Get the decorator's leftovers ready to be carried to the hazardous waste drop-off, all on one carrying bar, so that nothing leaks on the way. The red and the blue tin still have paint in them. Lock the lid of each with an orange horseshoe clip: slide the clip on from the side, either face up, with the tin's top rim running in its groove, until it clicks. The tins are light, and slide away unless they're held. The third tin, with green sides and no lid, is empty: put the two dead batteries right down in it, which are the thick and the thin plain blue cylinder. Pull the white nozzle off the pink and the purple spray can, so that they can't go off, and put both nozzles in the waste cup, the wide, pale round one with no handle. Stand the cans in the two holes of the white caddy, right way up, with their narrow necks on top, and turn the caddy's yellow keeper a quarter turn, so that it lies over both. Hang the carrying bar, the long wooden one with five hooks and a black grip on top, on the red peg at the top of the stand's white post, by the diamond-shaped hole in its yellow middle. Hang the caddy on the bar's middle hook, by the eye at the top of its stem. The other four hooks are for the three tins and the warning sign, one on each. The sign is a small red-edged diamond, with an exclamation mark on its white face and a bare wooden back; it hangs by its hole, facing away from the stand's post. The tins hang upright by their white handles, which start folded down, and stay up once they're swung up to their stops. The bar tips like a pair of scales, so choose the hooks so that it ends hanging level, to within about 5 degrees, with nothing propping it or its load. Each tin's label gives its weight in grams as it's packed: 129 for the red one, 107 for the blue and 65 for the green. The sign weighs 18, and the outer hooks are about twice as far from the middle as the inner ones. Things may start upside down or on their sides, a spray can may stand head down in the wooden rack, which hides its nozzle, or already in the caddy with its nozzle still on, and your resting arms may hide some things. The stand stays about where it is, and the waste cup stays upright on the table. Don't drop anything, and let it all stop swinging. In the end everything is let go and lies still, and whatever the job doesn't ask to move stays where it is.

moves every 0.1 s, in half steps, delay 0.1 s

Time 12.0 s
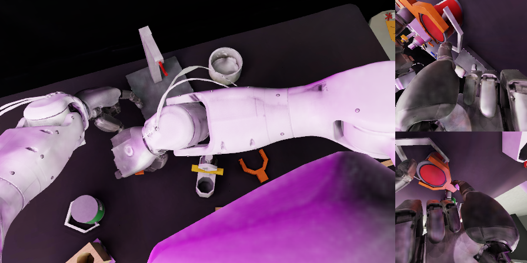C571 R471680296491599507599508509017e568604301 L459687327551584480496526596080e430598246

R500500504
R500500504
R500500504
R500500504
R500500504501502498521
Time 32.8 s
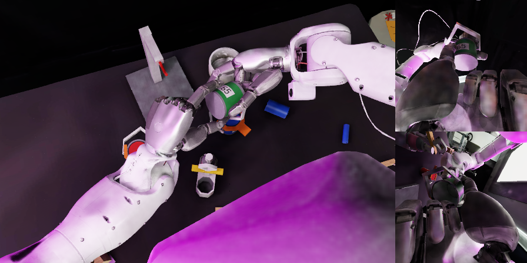C571 R516644321442537428560460431059e623608293 L511650325580528554477432570059e432626230

R500500500500500500492
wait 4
L500500500500500500518
L500500500500500500518
L500500500500500500511
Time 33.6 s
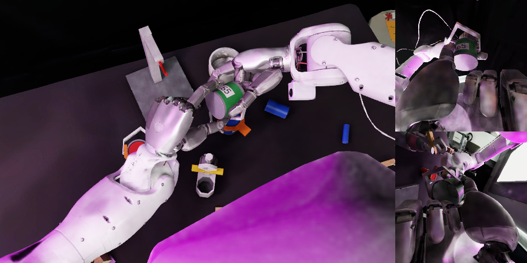C571 R516644321442537428560460431059e623608293 L511650325580528554477432570066e432626230

hold
hold
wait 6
L496490489
L493480479
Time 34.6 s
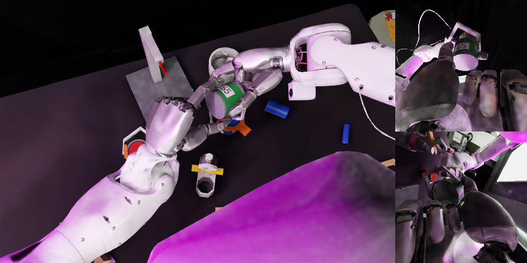C571 R516644321442537428560460431059e623608293 L511649325580528554476432570072e432625229

L481468466
L472458457e471494437
R508506506507498495490 L444452459e466488423
R514512512514494489490 L418450462
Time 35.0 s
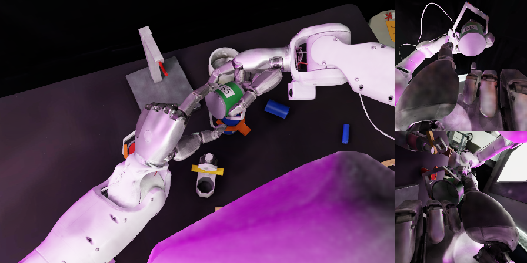C571 R517644322442538428560460430059e623607293 L506641317580527554477432570072e426622220

R534526526531490477490 L412446466
R549538537545486467490 L417446466
R559546547553482459490 L441464475e484472447
R567552553560480454490 L465480485e495490464
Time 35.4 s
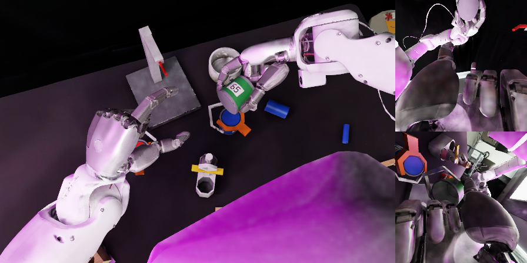C571 R525652328459568439559468426059e624603294 L489630310580528554477432570072e419613207

R569554554563480453490 L486492493
R568554556565480454490 L496498498
R567554555565480454490
R567554553563480453490
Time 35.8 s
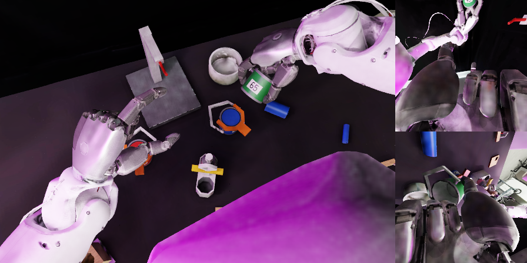C571 R540665339497598478562484423059e625597295 L486628309580528554477432570072e418612203

R567554553563480453490
R567554553563482453490 Le505514494
R559548547556484458490 Le506516492
R551544541549484464490
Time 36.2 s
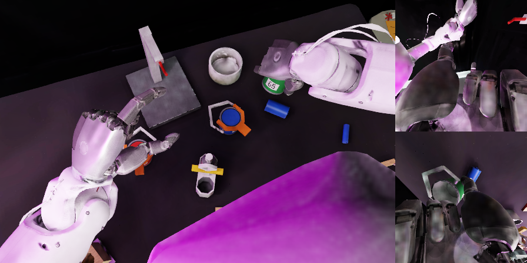C571 R555678351532590528570497428059e625596295 L486628309580528554476432570072e419613202

R536530527532488476490e483492512
R520518514518494486490e482482514
R508506511510498494490
hold
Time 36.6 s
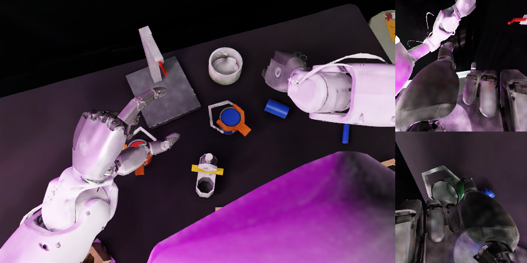C571 R562685356543576549574500433059e622596297 L486628309580528554476432570072e419613202

hold
hold
hold
R498502499499500502490
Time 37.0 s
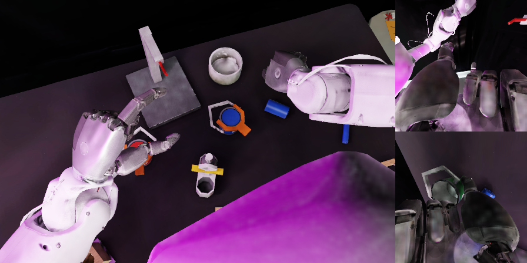C571 R562685356544575549575500433059e622596297 L486628309580528554476432570072e419614202

R496504498497500505490
R498516499
R500528500e482498509
R499528497e479494512
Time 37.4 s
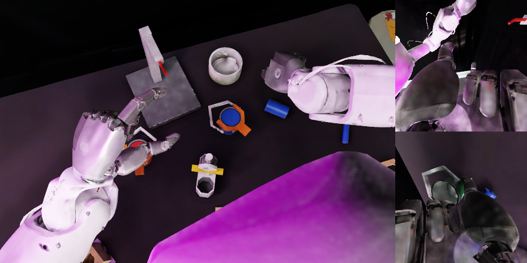C571 R562687356542577548574501433059e621596297 L486628309580528554476432570072e419614202

R500520500
R500512500
R498504499
hold
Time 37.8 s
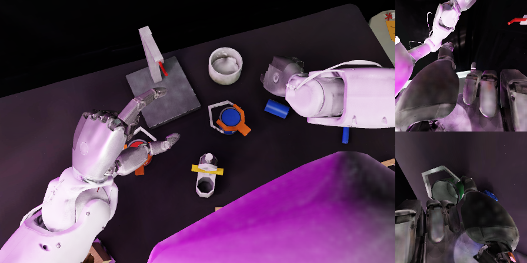C571 R562691356542577548575501433059e619596299 L486628309580528554476432570072e419614202

hold
hold
R500500500500500500519
R500500500500500500519
R500500500500500500510
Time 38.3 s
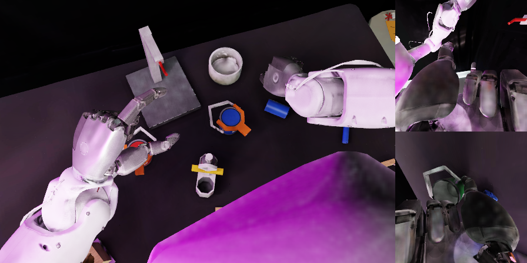C571 R562691356542577548575501433066e618596299 L486628309580528554476432570072e419614202

hold
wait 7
R495490493
R486478487
R483462480501502503500
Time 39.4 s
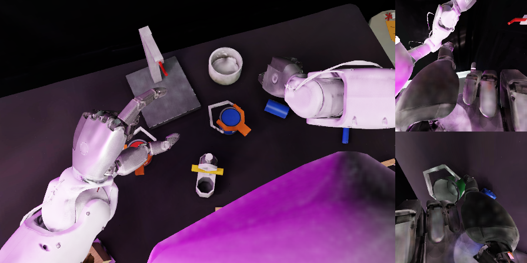C571 R561689355542577548575501434072e619596298 L486628309580528554476432570072e419614202

R478450472499504506500
R491452473494520526500
R504456478491534545500
R511478477490540553495
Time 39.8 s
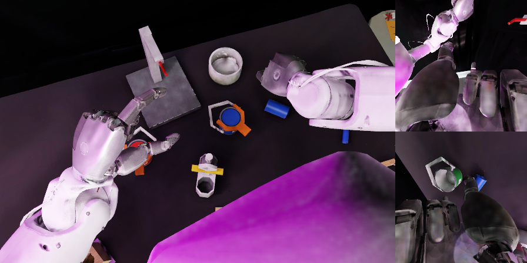C571 R557680349534584542566510426072e625593296 L486628309580528554476432570072e419614202

R512498475487544558495
R514504471486546560493
R514504471488546561495
R513506473487546563494
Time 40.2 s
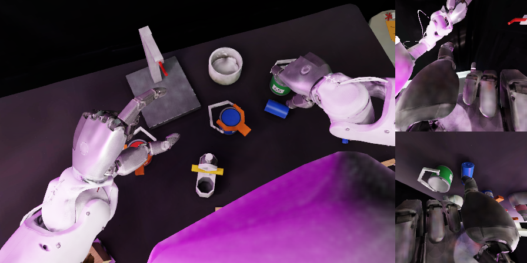C571 R557678343503596527529524408065e636597286 L486628309580528554476432570072e419614202

R515510469485548562495
R514512467486548560493e534598390
R515516465485550562495e522594388
R521530466484552564500e514568409
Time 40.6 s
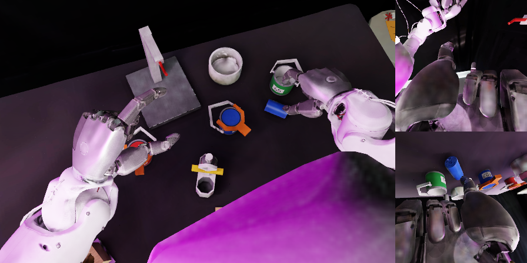C571 R557677339468592522489520403055e644612270 L486628309580528554476432570072e419614202

R524544469485546557500e505542436
R509532482492526534500
R503522490496514518500
R500510496498506508500
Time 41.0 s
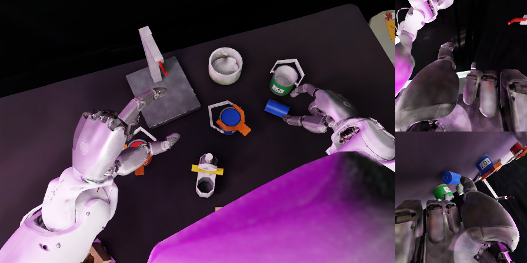C571 R559683334445579527459502409054e645621257 L486628309580528554476432570072e419614202

hold
hold
hold
R497508501
R495516502
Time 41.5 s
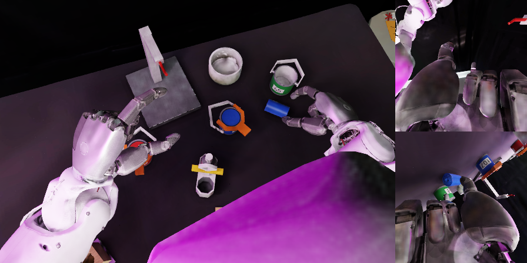C571 R559685334444578528457501410054e644623257 L486628309580528554476432570072e419614202

R492522503502498501500
R489526504
R491524505502500501500
R492518503
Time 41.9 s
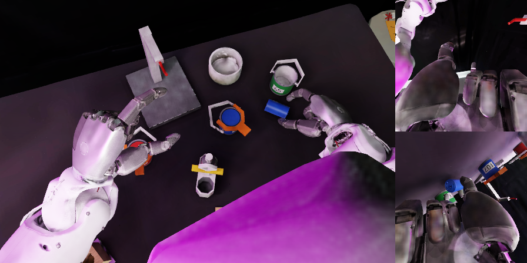C571 R558690335443578528458502409054e642626256 L486628309580528554476432570072e419614202

R496510500501500503468
R498502499501500503468
R500500500500500500491
R500500500500500500493
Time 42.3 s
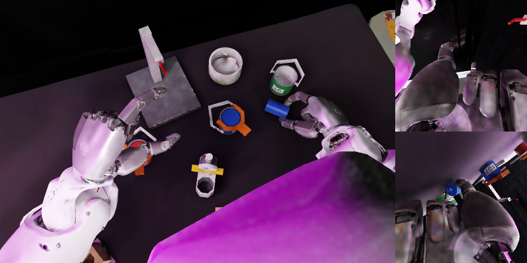C571 R557691335443577529457502410031e641628256 L486628309580528554476432570072e419614202

R500500500500500500493
R500500500500500500493
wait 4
R500486500
R500472500
R501450507502490483490
R501430516507480468490
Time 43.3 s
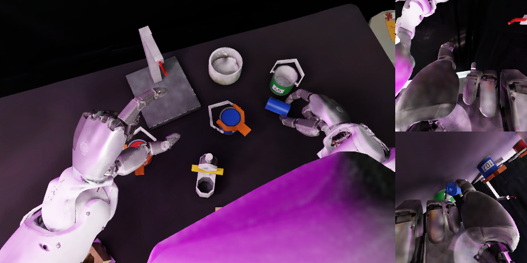C571 R557686335444578528459503409031e642626257 L486628309580528554476432570072e419614202

R502436528513470451490
R500448531516462436490e485520504
R499462529514462436490e485500535
R497468534516460436490
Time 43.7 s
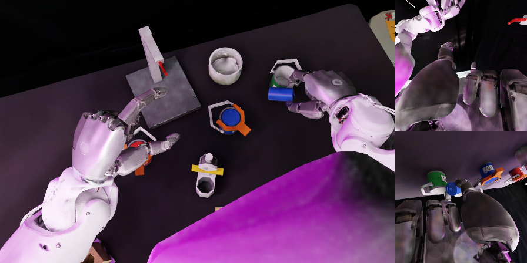C571 R557675340473593526489523403031e642624261 L486628309580528554476432570072e419614202

R498470535516460436490
R499470533516460436490
R499470533517460435490
R498470535517462435490
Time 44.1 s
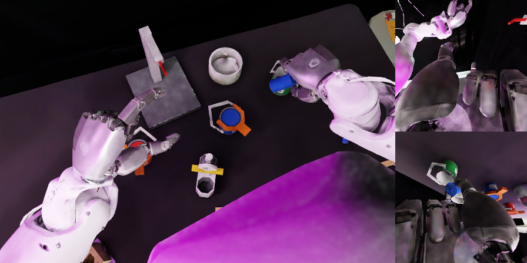C571 R558670347511593535533529410031e637619273 L486628309580528554476432570072e419614202

R497472534516462436490
R497476534516460436490e476392586
R504488533515466443490
R505500531513468446490e452390570
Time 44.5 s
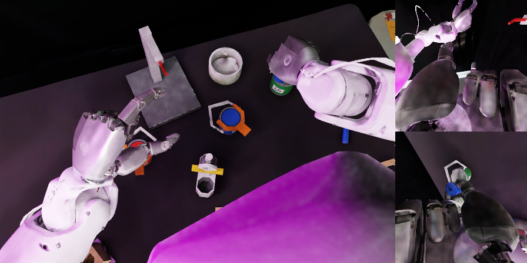C571 R558666353539576552568514428031e632606287 L486628309580528554476432570072e419614202

R502504523511478463490e459426547
R499502515508488479490
R497502505502494492490
hold
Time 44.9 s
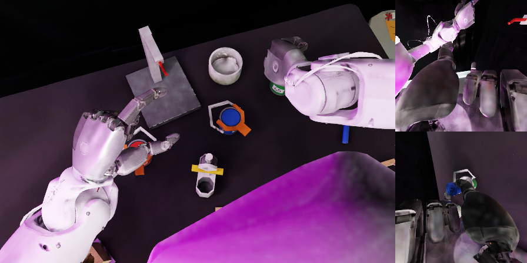C571 R560667357547562562579501439031e625593296 L486628309580528554476432570072e419614202

hold
hold
R502504501496500503490
R502506501491502505490
R500518500495502502490
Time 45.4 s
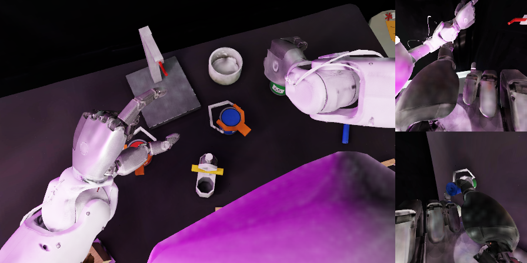C571 R560668357547564561579500439031e624592296 L486628309580528554476432570072e419614202

R498530499e478488514
R498538499e474484516
R498532504
R498530499
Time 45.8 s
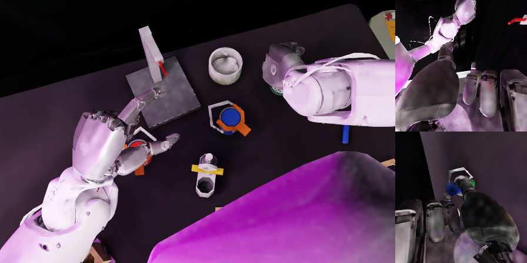C571 R560674358547565560579500438031e621591298 L486628309580528554476432570072e419614202

R499528497
R500516500e484488510
Re487482509
R496496503
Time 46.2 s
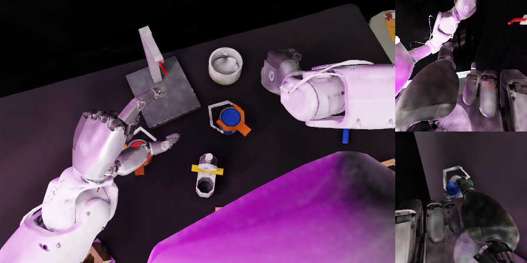C571 R560679357547565560579500438031e619592299 L486628309580528554476432570072e419614202

hold
hold
hold
R500500500500500500516
R500500500500500500516
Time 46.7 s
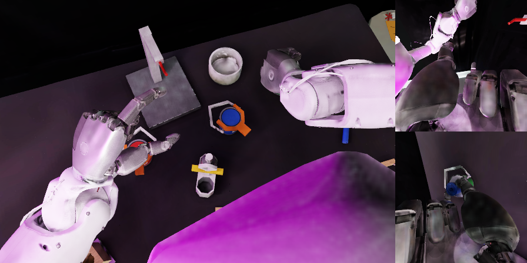C571 R560679357547565560579500438032e618591300 L486628309580528554476432570072e419614202

R500500500500500500509
hold
hold
hold
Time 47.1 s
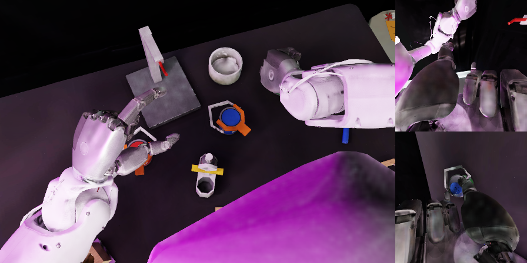C571 R560679357547565560579500438041e618591299 L486628309580528554476432570072e419614202

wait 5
R499484497
R497470496
R501460494
R503456490497500501500e511458496
R520480478490494506500e526456488
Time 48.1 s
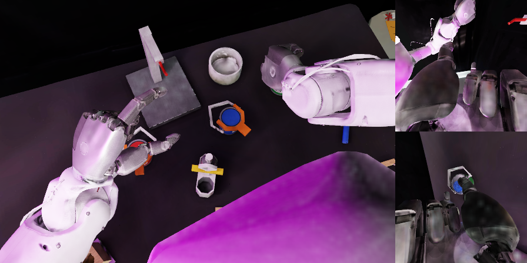C571 R559672356547566559579500439041e621587298 L486628309580528554476432570072e419614202

R532500467487488509500
R558520446478484514500
R575532430471478519500
R582536424469476518494e579480430
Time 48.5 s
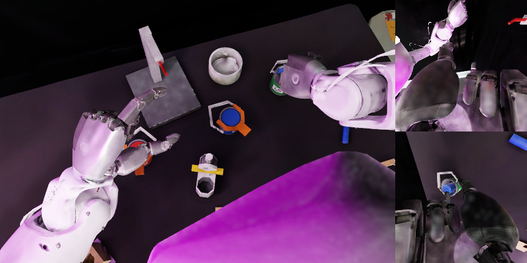C571 R568673346534577554585499448041e632581291 L486628309580528554476432570072e419614202

R583534422468476520494e568484429
R580532423468476520495
R583536422468476520500
R576534428471478519500
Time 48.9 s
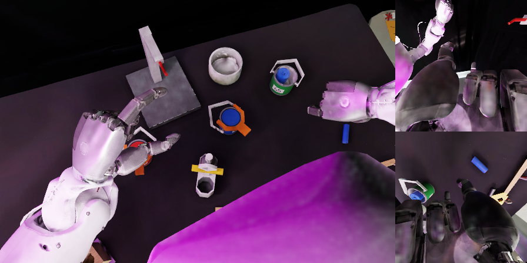C571 R586681329512592537594502466035e647580276 L486628309580528554476432570072e419614202

R570530434474480516500
R550522453481486511500
R529514472488492507500
R512506486494496504500
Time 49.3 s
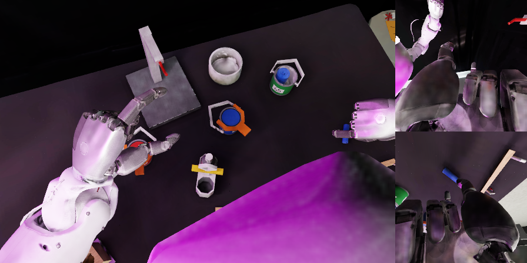C571 R599686318497598521597507477035e652583267 L486628309580528554476432570072e419614202

R503502495
hold
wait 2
R502514501501500498492
R502528501501498498492
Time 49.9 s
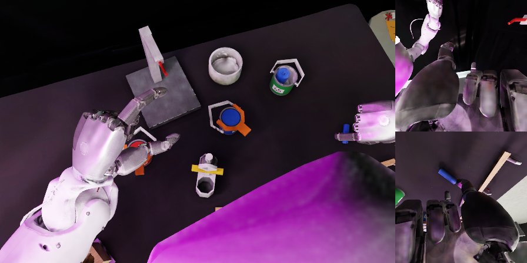C571 R600687317497598520597508478032e652583268 L486628309580528554476432570072e419614202

R498532499500498500493
R498534499
R498522499
R498508499
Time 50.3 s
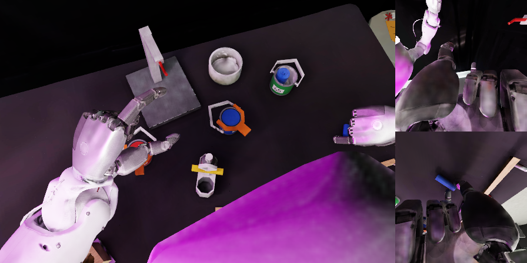C571 R600694317497598520597507478022e648583274 L486628309580528554476432570072e419614202

R500502500501498498479
R500502500501498498479e494494508
R499500502500500500492e494494508
R499500502500500500492
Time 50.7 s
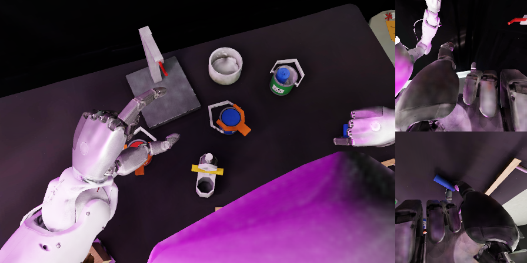C571 R600694317497598520598507479011e647583275 L486628309580528554476432570072e419614202

R500500500500500500492
hold
hold
hold
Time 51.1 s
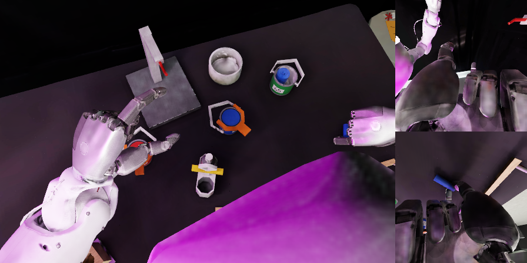C571 R600694317497598520598507479011e647582275 L486628309580528554476432570072e419614202

hold
R500484500
R499468502
R494466508497512512492
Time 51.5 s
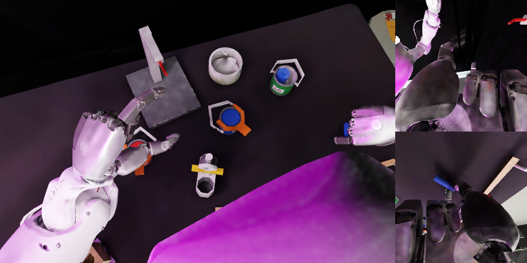C571 R600692317497598520598507480011e648582274 L486628309580528554476432570072e419614202

R488468516492522521492
R479474530487538536492
R470478539482550549492
R467482540479554552492
